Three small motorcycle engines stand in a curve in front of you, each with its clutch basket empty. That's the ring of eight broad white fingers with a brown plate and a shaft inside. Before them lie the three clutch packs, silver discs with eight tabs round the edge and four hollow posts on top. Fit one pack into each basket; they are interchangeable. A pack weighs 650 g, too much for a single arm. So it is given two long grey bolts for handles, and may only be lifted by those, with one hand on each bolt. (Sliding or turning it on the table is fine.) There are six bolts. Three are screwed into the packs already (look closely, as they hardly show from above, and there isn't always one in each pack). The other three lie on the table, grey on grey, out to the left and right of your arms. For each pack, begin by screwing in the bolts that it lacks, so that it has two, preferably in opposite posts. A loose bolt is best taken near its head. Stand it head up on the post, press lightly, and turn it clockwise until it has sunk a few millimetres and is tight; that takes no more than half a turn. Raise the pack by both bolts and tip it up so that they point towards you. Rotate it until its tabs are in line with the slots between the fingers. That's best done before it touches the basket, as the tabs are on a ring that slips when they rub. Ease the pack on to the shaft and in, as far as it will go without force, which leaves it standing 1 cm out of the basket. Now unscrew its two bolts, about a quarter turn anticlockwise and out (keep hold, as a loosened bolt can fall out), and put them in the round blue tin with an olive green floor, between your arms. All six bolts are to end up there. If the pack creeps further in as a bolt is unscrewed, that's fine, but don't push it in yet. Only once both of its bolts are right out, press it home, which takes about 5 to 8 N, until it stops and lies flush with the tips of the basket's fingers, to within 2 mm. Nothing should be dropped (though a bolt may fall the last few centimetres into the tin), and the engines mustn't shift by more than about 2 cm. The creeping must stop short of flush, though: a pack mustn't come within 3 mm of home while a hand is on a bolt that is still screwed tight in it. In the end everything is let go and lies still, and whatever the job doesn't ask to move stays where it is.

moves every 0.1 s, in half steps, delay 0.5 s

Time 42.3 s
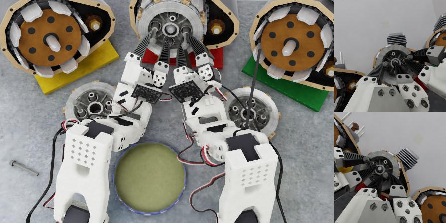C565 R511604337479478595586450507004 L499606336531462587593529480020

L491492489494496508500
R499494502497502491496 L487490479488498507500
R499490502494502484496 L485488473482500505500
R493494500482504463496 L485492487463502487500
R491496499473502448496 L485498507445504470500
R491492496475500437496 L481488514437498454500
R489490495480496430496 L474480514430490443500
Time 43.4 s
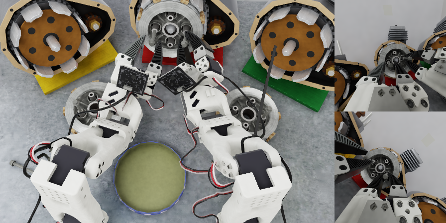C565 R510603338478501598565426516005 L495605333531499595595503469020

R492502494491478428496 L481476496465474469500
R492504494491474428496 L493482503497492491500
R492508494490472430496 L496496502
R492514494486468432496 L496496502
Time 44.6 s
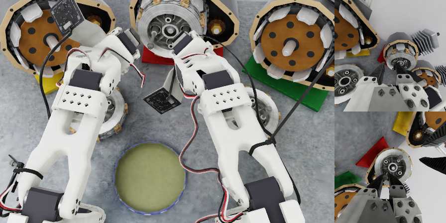C565 R504603334479556580431434528005 L486599332518552583578441520021

R498494499
R498496499
R498496499
hold
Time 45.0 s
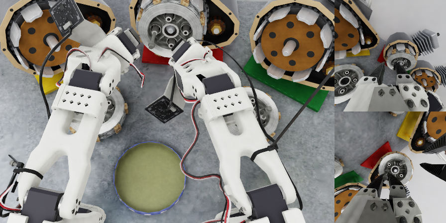C565 R504604331479560577429436530005 L486599332518552583578441520021

hold
hold
hold
R494500491495506511496
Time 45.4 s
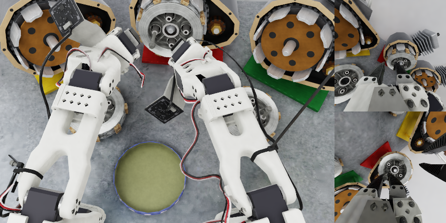C565 R504604331479559578428436529005 L486599332518552583578441520021

R488502482490512522496
R477512460477524545496
R469520440464534563496
R467526424456542572496
R470530419450548573496
R479536418445550569496 L512504489499506502500
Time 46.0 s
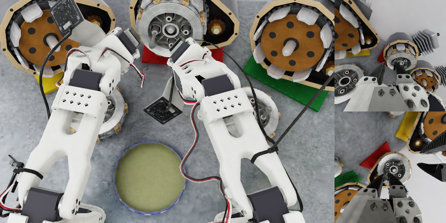C565 R502603330477559577433433532005 L486599332518552583578441520021

R485540419444552564496 L525504478499512502500
R489546420442554560496 L534504475502516501500
R494548421442556557496 L543508476503520502500
R499552431446552548496 L533514498503514502500
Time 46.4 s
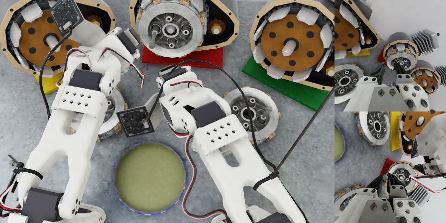C565 R496608315466566567486426566005 L486599332518552583578441520021

R501554442451548539496 L526520518502508501500
R504560462467532523496 L517516514
R506564477480516511496 L511500502
R505540489491508503496 L506496499
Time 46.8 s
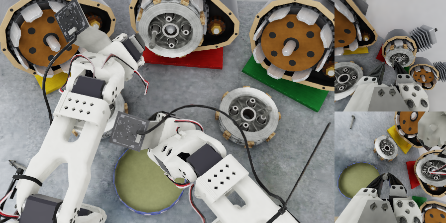C565 R494617299457573553544466583005 L490600328524551583579440514021

R503516495494504498496 L506498499
L506500499
L506498499
L506498499
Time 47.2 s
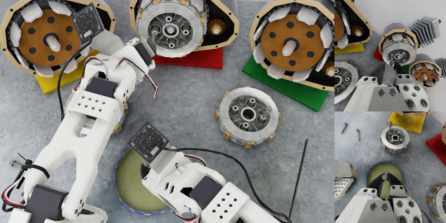C565 R494629290453576545566497575005 L492603330525552582579441513021

hold
hold
hold
hold
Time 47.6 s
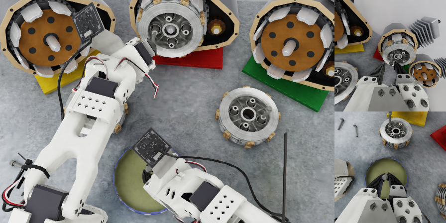C565 R494631289454578544567497574005 L493603330526552581580441513021

R500500500500500500518 L501500503
R500500500500500500518 L501502506
R496488502503500502515 L505502511
R494476505 L510512514
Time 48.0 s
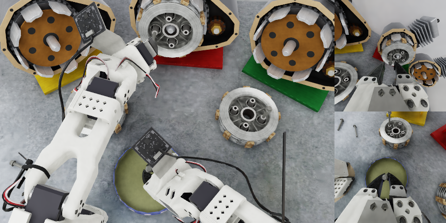C565 R494631289454578543567498574005 L493603330526552581580441512021

R506462516502510504500 L510512517497502501500
R516450526505520506500 L512510518497500498500
R552450548508544510500 L512512518494500498500
R582452564510562510500 L513514516493500500500
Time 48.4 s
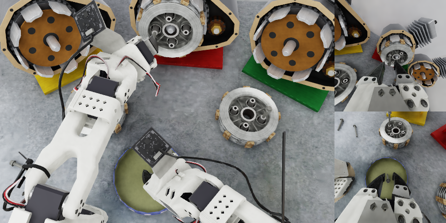C565 R494631289455578543567498574021 L494602331526551582580441511021

R608458559510574510500 L508508510496500499479
R621460549512578508500 L502508501496500499479
R632462527511580505500 L499502497498494492489
R637464509512582503500 L499502497500490483500
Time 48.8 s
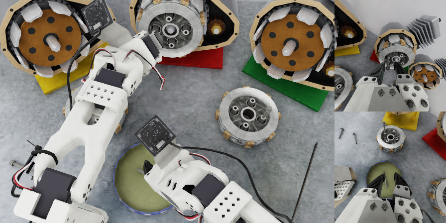C565 R499623294459575551578499563022 L496604335527551581580441511021

R580478499508548503500 L498502496500480464500
R524492497503514499500 L497500493498474446500
R503498499 L489502495495468436500
L483500496494466431500
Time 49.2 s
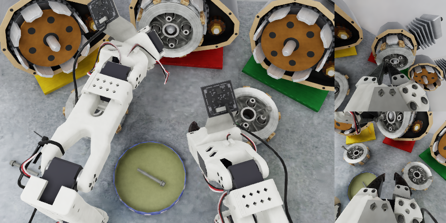C565 R519617303485570570598501520022 L497604337528551581579440511000

L485502497494468428500
L486502495492472427500
L489504495493474425500
L489504495491476424500
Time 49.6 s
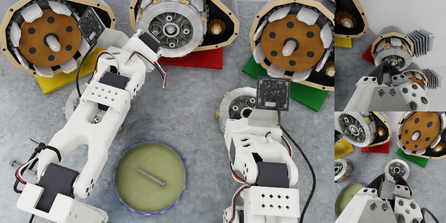C565 R533613303504567574600502493022 L496603336529540587549416523000

L489508495491480424500
L491510496494482423500
L494510491497488433500
L493506488499492441500
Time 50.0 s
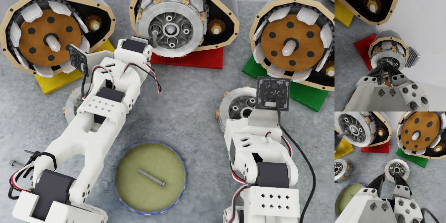C565 R533613303504567574600502493022 L493603336528527592492405530000

L499496477502498462500
L504490469504504481500
L505490479504504491500
L505496493
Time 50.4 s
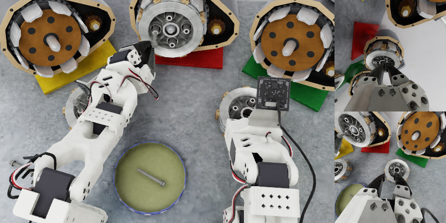C565 R533613303504567574600502492022 L491604334528514595441425529000

hold
hold
hold
hold
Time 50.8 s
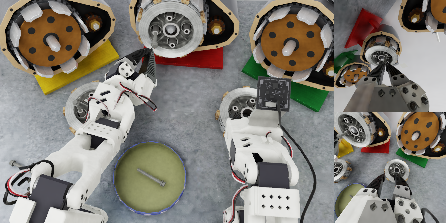C565 R533613303504567574600502492022 L491604330530508595429436528000

L502498501500500500525
L502496501501500506525
L502496504502502528520
L503498507504504551505
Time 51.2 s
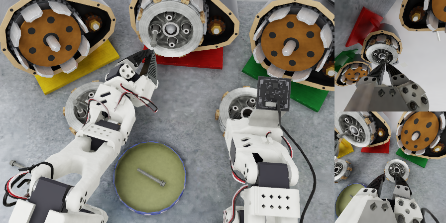C565 R533613303504567574600502492022 L491603330530508595429436528000

L503500507503508577500
L501498506503514594500
L498498499502518600500
L496498495502524600500
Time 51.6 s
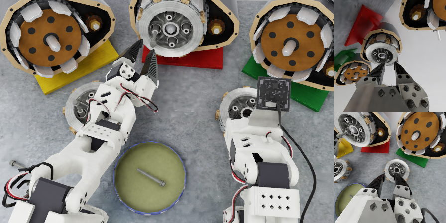C565 R533613303504567574600502492022 L491602330531508595434430527024

L492494490503528599500
L491488484503534594500
L491492484503534584500
L491496489502534574500
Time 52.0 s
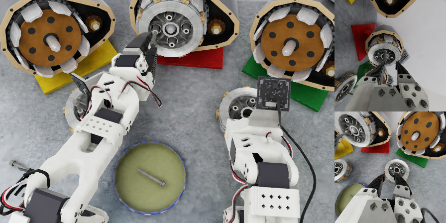C565 R533613303504567574600502492022 L494601330532526591493405529025

L499506509502522547500
L502518528500510524500
L501522520497504512500
L497506508
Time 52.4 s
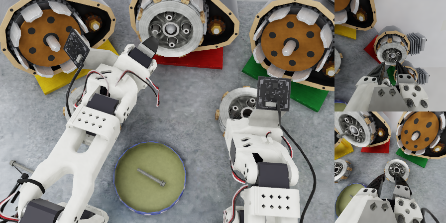C565 R533613303504567574600502492022 L494600327530545584562424519025

L495502504
L493502503
L493502503
L494502501
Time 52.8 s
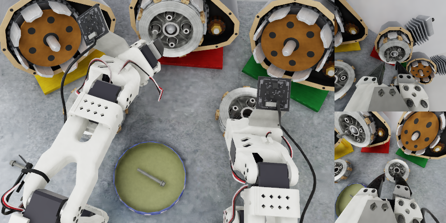C565 R533613303504567574600502492022 L495602329529551581580440510025

L496500502
L496500502
hold
hold
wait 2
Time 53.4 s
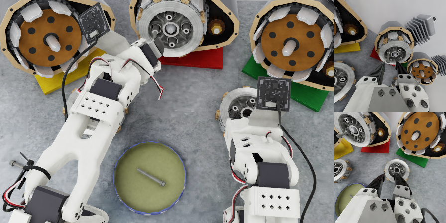C565 R533613303504567574600502492022 L495602329528551581579440510025

L502502501
L502504504
L497506512499498502500
L491506520499496502500
L496508524499496502494
L506508523498498499494
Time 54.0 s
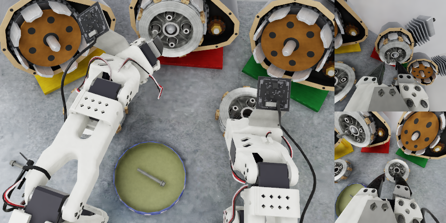C565 R533613303504567574600502492022 L495602330528551581580440510025

L515508520498502499493
L522508517497504498500
L516506509497502498481
L509500501498500499483
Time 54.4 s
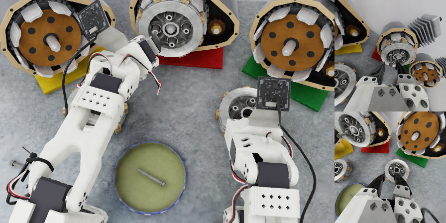C565 R533613303504567574600502492022 L494604333526553581580442513023

L504500498498500499492
L504502498
L504502498
L504502498
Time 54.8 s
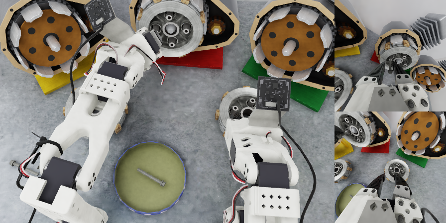C565 R533613303504567574600502492022 L495605337526553581580442513008

L504500498501496491500
L504494498504492483500
L501494496505482465500
L499490494504474447500
L495494494501470435500
